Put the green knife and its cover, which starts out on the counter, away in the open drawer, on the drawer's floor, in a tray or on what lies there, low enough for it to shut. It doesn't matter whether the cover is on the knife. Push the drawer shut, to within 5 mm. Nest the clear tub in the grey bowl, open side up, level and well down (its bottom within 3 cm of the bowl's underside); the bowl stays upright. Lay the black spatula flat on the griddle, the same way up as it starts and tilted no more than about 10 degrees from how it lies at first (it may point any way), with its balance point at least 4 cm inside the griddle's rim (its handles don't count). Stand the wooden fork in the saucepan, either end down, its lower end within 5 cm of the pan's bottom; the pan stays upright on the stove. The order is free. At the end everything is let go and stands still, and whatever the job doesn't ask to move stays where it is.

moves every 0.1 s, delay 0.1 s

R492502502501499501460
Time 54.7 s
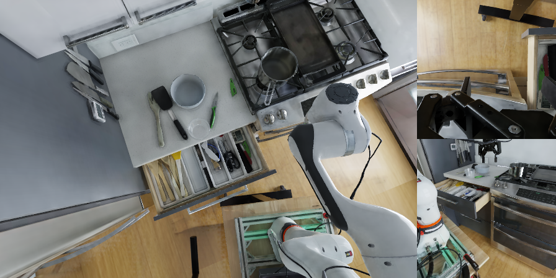C579 R595703285520597487407515467088e597627176

R485504504502499503460
R471507508504498505460
R459510510506497507465
R445513513508496509475
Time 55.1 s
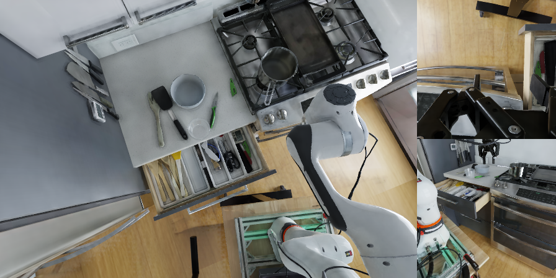C579 R591704286518598490407513466060e597627176

R436516515510496511485
R427518517511496512495
R423519518512495513500
R420520518512495513500
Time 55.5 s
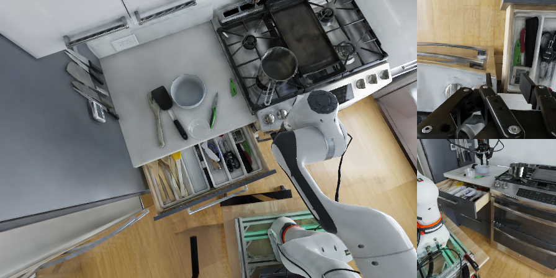C579 R572709291507600500408507461040e596627177

R419520519512495514500
R419520519512495514500
R420520520512495514500
R420520520512495514500
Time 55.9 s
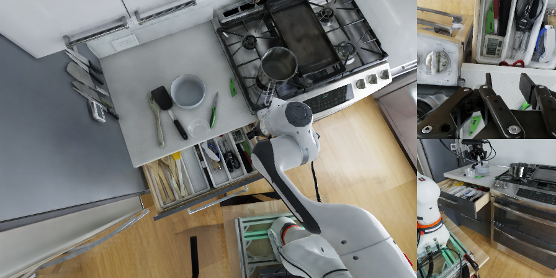C579 R547714297493599514411500455040e595627179

R420520520512495514500
R423519519511495514500
R427518519510495513500
R436516518509495512500
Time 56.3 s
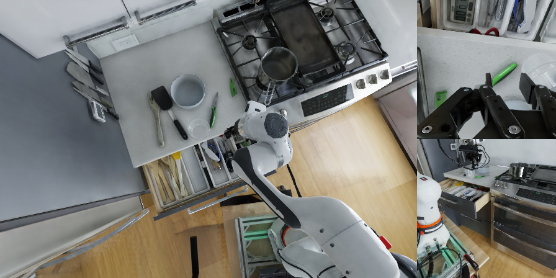C579 R522720303478594525414493449040e592628186

R443514517508495510500
R452511515507495509500
R458508514506496508500
R468504513505497506500
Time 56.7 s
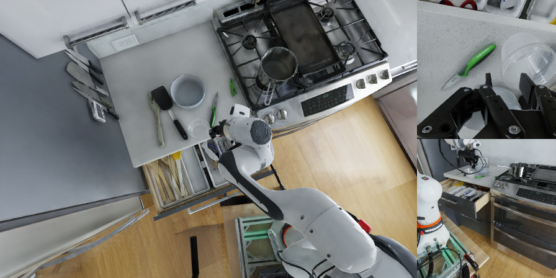C579 R506725306467589532417489445040e587629193

R475502511504497504500
R483499509502498503500
R489497506501498502500
R492496505
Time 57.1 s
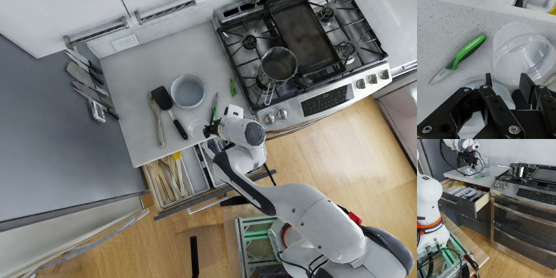C579 R500727308464587534418488443040e585630197

R494496504
R494497503
R495498503
R495498503
R495498503
R495498503
R495498503
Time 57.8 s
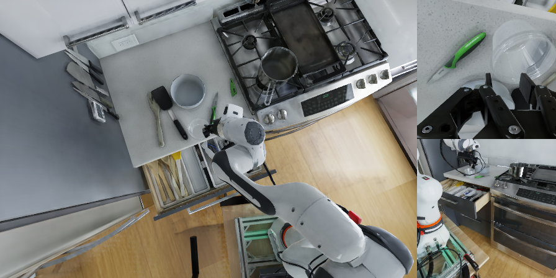C579 R500726309464587534419488443040e585630197

R495498503
R496499502
R497499501
hold
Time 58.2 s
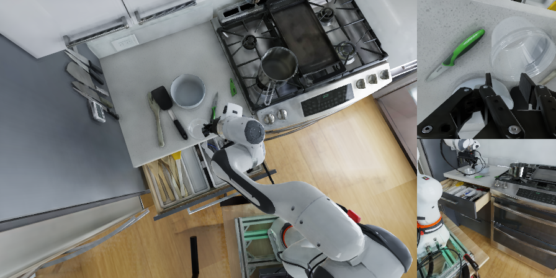C579 R499726309463586534419488442040e585630198

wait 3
R498508502
R497516505
R495530510
R493540513
R492542515
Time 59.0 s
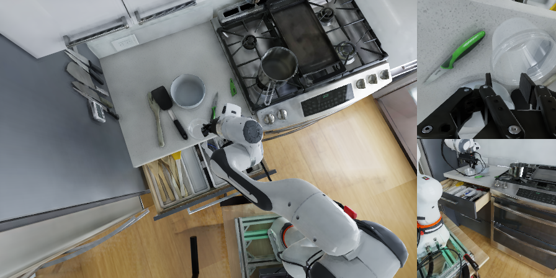C579 R498730310462586534419488442040e583631201

R492541515
R492531513
R493523511
R495511507
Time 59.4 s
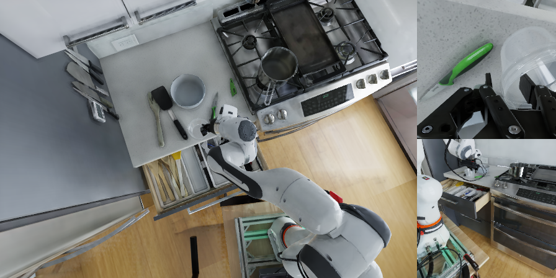C579 R496743314463587533419488442040e579635209

R496504504
R498499502
R499497501
R499498501
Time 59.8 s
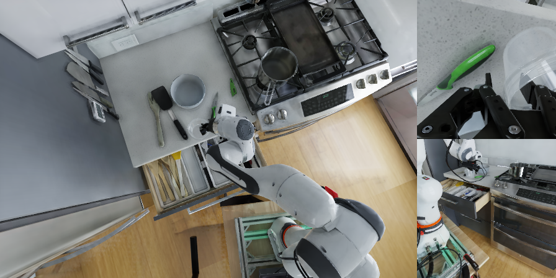C579 R495745315463586533419487442040e578636212

hold
hold
hold
R500499500501501501460
R500499500501501500460
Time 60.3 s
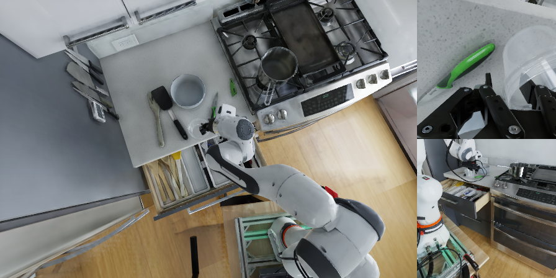C579 R495745315462586534419487442039e578636212

R501500499501500500463
R501500499500500500473
R502500499500500500483
R502501499500500500488
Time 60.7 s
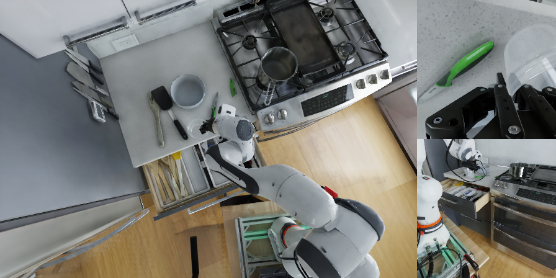C579 R495745316462586534419487442012e578636211

R502501499500500500488
R502501499500500500488
R502501499
R502501499
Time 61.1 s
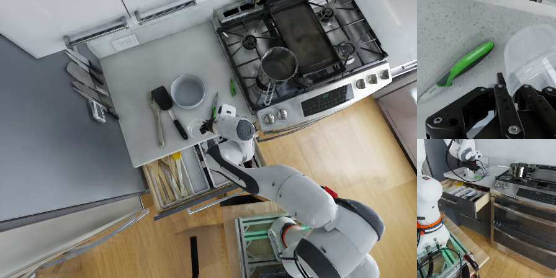C579 R495745316462586534419487442012e578636211

R502501499
R502501499
R502494499
R502487499
R502476499
R502464500
R501455501
R501450502
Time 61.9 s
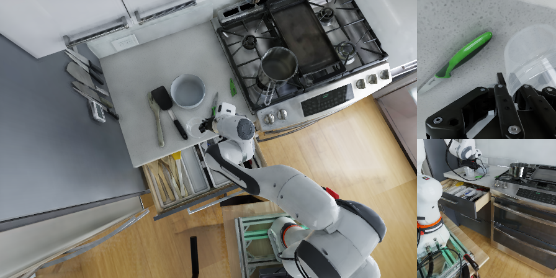C579 R494740317461585535420487442012e579635210

R503453505498501498490
R504458507498502497490
R505468506498502497490
R505475505498502497490
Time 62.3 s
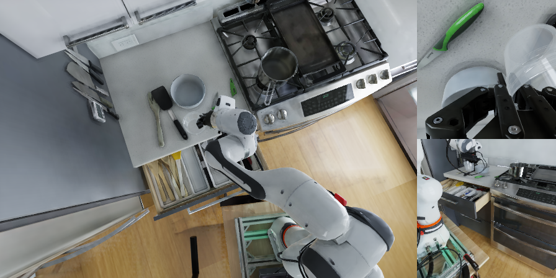C579 R492727319460584535420487441012e580634207

R506484503498502497490
R507491501498502497490
R509495499498502497490
R509496498498502497490
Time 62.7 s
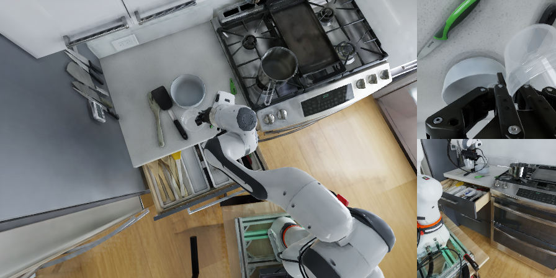C579 R491723320460584536420487441012e581634207

R509497498498502497490
R509497498498502497490
R509497498498502497490
R509497498498502497490
R509497498498502497490
R507496498498502498490
R505495498
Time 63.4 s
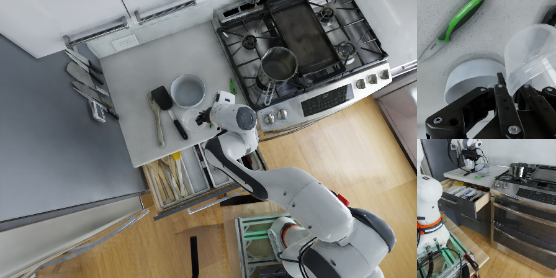C579 R492723320462586535419488442012e581633206

R502496498
R501498499
hold
hold
